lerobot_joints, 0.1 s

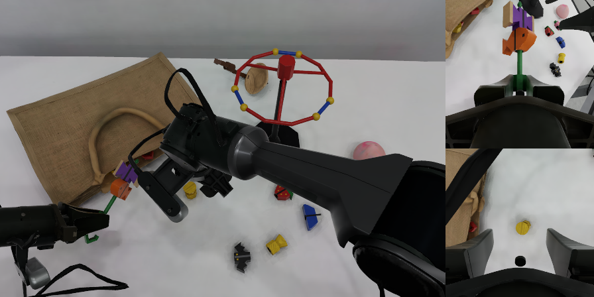R joints 48 128 -98 -17 52 -73, 327 68 131, 35 7 -93, -64 -71 -29, 65. L joints 29 107 -24 -77 55 -58, 235 235 105, 33 -74 -58, -46 -66 59, 17. Camera 4 1 698, 54 4 -84, 3 -100 -2
{"right_j1.pos": 47.6, "right_j2.pos": 127.7, "right_j3.pos": -98.3, "right_j4.pos": -16.8, "right_j5.pos": 52.2, "right_j6.pos": -73.5, "right_grip.pos": 65, "left_j1.pos": 28.8, "left_j2.pos": 107.5, "left_j3.pos": -24.4, "left_j4.pos": -77.2, "left_j5.pos": 54.9, "left_j6.pos": -57.5, "left_grip.pos": 18}

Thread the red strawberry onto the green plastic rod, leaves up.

{"right_j1.pos": 45.1, "right_j2.pos": 125.6, "right_j3.pos": -92.3, "right_j4.pos": -18.6, "right_j5.pos": 51.6, "right_j6.pos": -71.6, "right_grip.pos": 60, "left_j1.pos": 29.1, "left_j2.pos": 107.5, "left_j3.pos": -24.3, "left_j4.pos": -77.8, "left_j5.pos": 55.5, "left_j6.pos": -57.8, "left_grip.pos": 1}
